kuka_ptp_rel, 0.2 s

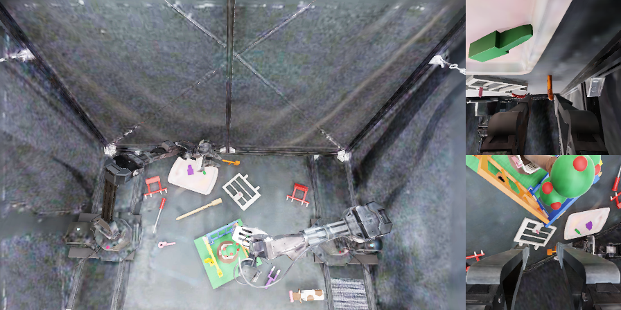R joints 17 0 -7 -25 87 -57, -17 -72 283, 35 24 -91, 25 91 34, 30. L joints 58 33 10 96 -47 -56, 354 43 51, -3 -85 -52, 100 -5 3, 29. Camera -197 -1 1249, 44 -2 -90, 2 -100 3

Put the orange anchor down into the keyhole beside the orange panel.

R: GRIP(31.2)
L: PTP_REL {A1 -0.22, A2 0.98, A3 -0.81, A4 -0.95, A5 0.34, A6 -0.66}
L: GRIP(29.3)
